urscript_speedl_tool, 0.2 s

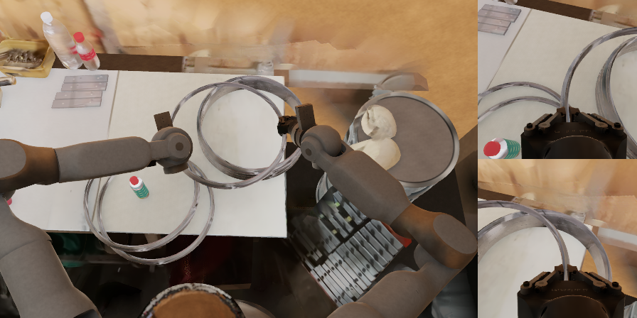R 153 1109 633, -21 71 67, 95 0 30, 7. L -184 1110 537, -14 88 46, 96 0 29, 8. Camera 1259, 2 91 40, 100 -2 0

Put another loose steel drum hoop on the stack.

speedl(in_tool([0.033, 0.232, 0.105, -0.01, 0.00, 0.00]), a=5) # right
rq_move(255) # right
speedl(in_tool([0.065, 0.235, 0.093, -0.01, 0.00, 0.02]), a=5) # left
rq_move(255) # left
